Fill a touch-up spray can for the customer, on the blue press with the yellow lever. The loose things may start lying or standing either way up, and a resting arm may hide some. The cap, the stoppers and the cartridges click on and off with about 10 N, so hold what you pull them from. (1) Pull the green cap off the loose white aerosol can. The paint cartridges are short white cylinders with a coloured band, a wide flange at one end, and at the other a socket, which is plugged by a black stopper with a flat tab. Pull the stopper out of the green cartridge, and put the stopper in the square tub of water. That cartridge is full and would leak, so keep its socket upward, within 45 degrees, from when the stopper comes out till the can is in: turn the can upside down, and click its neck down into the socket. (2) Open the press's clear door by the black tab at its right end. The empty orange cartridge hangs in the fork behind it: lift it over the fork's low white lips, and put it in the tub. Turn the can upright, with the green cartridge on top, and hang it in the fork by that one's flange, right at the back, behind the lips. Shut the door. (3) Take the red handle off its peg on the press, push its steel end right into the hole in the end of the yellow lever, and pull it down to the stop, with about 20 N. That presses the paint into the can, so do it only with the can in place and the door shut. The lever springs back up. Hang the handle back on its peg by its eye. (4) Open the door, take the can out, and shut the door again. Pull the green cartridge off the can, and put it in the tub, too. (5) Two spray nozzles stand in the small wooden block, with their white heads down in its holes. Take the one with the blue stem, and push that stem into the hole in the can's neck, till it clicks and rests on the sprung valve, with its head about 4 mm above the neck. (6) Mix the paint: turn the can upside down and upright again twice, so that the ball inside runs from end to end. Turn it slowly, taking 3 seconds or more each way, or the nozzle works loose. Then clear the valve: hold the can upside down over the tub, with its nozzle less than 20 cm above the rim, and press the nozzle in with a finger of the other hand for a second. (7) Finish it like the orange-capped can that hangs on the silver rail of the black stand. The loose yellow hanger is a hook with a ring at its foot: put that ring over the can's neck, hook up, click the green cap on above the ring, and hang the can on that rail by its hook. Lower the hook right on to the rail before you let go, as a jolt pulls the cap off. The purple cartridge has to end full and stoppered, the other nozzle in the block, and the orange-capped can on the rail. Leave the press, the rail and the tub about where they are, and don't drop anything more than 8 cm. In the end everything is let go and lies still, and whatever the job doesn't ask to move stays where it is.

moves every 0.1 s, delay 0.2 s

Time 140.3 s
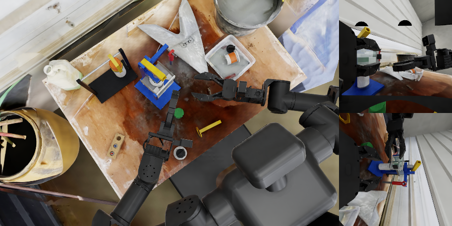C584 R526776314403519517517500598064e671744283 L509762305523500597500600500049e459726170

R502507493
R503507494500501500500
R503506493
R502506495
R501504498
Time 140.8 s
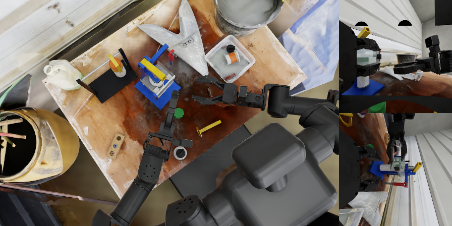C584 R527778310404518519520500598064e671745280 L509762305523500597500600500049e459726170

R501503499
R501502499
R501502499
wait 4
L502499512
L503498524
L502498525
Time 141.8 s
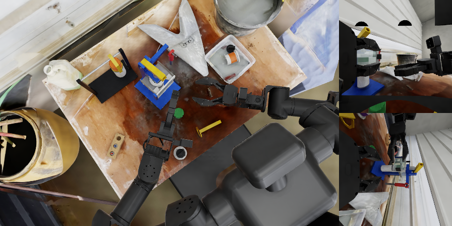C584 R527779310404519519520500598064e672745279 L509762305523500597500600500049e459726170

L502500521
L501501512
L499500504
L498502501500499500470
L498502501500499500470
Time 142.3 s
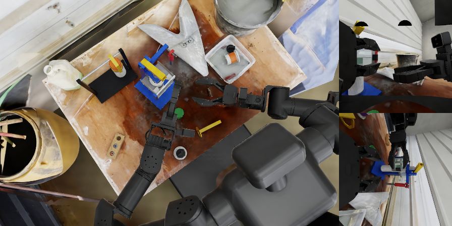C584 R527779310404519519520500598064e672745279 L511761314523500597500600500049e459732177

L499502500500500500477
L499500500501500500491
L499499501501500500493
L499499501500500500493
L499499501500499500493
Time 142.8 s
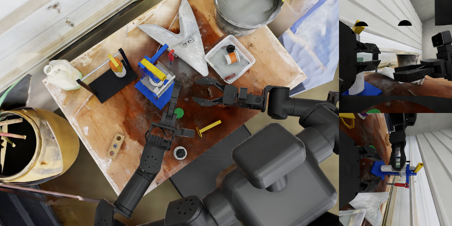C584 R527779310404519519520500598064e672745279 L511762314523500597500600500026e460732177

hold
hold
L501499498501501500490
L503499495501502500490
L507499487500505500490
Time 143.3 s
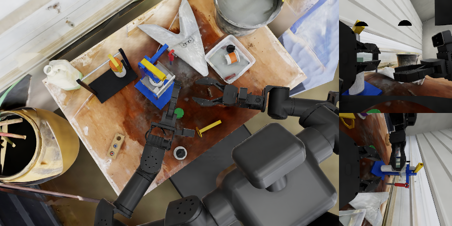C584 R527779310404519519520500598064e672745279 L511762314523500597500600500026e459732177

L509499481500507500490
L508499477500508500490
L507499474500509500490
L504499473500509499490
L501499472500509499490
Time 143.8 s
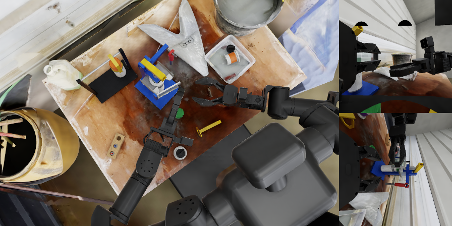C584 R527779310404519519520500598064e672745279 L515762307532500595500600500026e458728174

L497499473501510500490
L494499473501510500490
L490499475500509500490
L487499475500509500504
L483499477500509500490
